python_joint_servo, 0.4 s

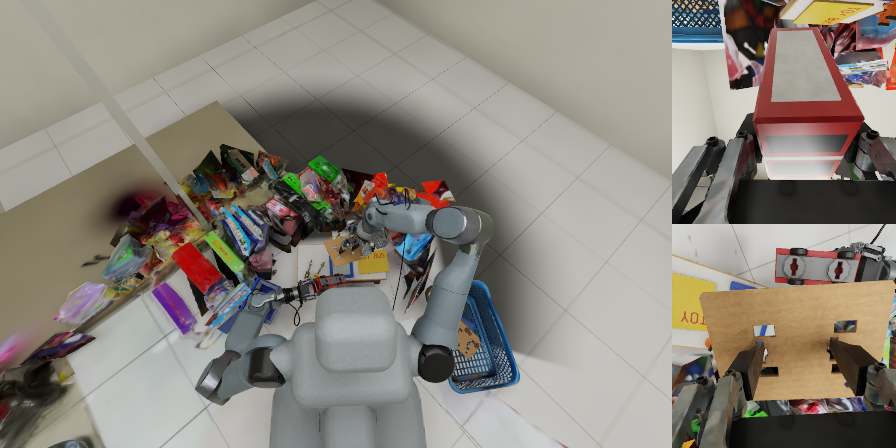R joints -116 -75 57 96 -22 36 5, 446 -20 405, -6 40 -92, -38 84 39, 62. L joints 72 -52 -10 -83 151 24 -58, 348 72 267, 28 -96 -10, 96 28 -1, 50. Camera -85 35 1647, 47 -1 -88, -3 -100 -1
right.servo_j([-2.026, -1.309, 1.000, 1.680, -0.380, 0.633, 0.095])
right.gripper.move(0.062)
left.servo_j([1.256, -0.907, -0.183, -1.456, 2.630, 0.423, -1.006])
left.gripper.move(0.050)

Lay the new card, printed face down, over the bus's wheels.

right.servo_j([-2.020, -1.306, 1.000, 1.704, -0.286, 0.614, 0.069])
right.gripper.move(0.021)
left.gripper.move(0.009)
